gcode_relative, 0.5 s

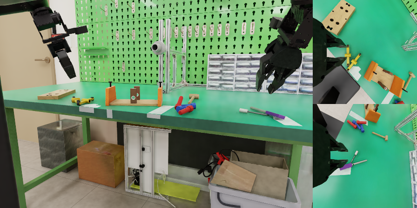R 433 -467 99, 39 31 -86, 32 -93 -19, 30. L 397 273 122, 36 -12 -93, -60 -79 -13, 34. Camera -280 -426 172, 90 40 -19, 41 -91 0

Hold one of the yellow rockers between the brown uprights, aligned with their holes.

T1 G91 G1 X14.6 Y-43.6 Z-30.0 A7.3 B-4.2 C10.5 S28.7
T2 G91 G1 X9.2 Y7.4 Z-4.6 A4.8 B-2.0 C-19.6 S32.2
